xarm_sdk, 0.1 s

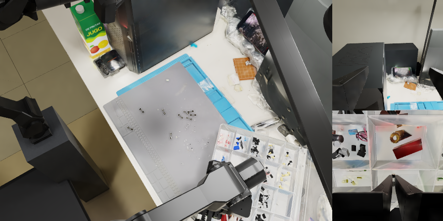R 321 -238 91, 0 0 -100, -73 -68 0, 2. L 359 226 455, 98 0 -19, -1 -100 -3, 86. Camera 160 -288 948, 21 36 -91, 86 -51 0
right.set_servo_cartesian([320.9, -237.6, 90.7, 179.9, -0.2, -47.3])
right.set_gripper_position(24)
left.set_servo_cartesian([359.1, 226.3, 455.0, -171.7, -78.8, -8.4])
left.set_gripper_position(845)

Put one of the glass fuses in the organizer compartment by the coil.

right.set_servo_cartesian([320.8, -237.5, 90.9, 179.8, -0.2, -47.3])
right.set_gripper_position(158)
left.set_servo_cartesian([358.9, 226.3, 455.3, -171.7, -78.9, -8.5])
